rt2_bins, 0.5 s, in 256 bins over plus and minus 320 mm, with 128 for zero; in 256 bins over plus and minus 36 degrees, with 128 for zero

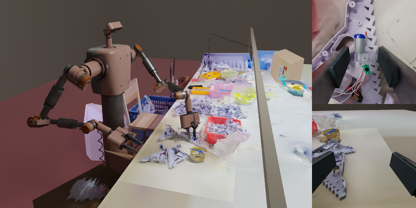R 370 -410 132, 94 0 -35, -1 -100 -1, 78. L 591 13 35, 19 -16 -97, -64 -77 0, 40. Camera 942 -1679 895, -32 88 -34, 94 34 0

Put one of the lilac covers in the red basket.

0 128 128 128 128 128 128 0 128 129 138 129 128 128 123
